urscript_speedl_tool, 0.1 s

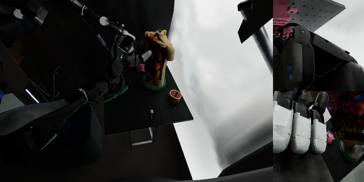R 24 340 548, 90 34 28, 34 -12 -93, 79, tips 46 133 77, 53 28 83, 28 80 14, 41 79 -2, 54 79 -14. L -74 537 783, 8 53 -84, 95 21 23, 53, tips 37 -114 76, 38 -34 79, 23 -73 15, 37 -72 0, 52 -72 -12. Camera 630, -1 76 65, 100 2 0

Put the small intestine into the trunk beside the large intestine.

speedl(in_tool([0.000, 0.000, 0.000, 0.00, 0.00, 0.00]), a=5) # right
rq_move(31) # right
set_thumb([0.000, 0.000, 0.000]) # right
set_index([0.000, 0.000, 0.000]) # right
set_middle([0.000, 0.000, 0.000]) # right
set_ring([0.000, 0.000, 0.000]) # right
set_little([0.000, 0.000, 0.000]) # right
speedl(in_tool([0.025, 0.042, -0.019, -0.04, 0.29, 0.24]), a=5) # left
rq_move(125) # left
set_thumb([0.000, 0.000, 0.000]) # left
set_index([0.000, 0.000, 0.000]) # left
set_middle([0.000, 0.000, 0.000]) # left
set_ring([0.000, 0.000, 0.000]) # left
set_little([0.000, 0.000, 0.000]) # left
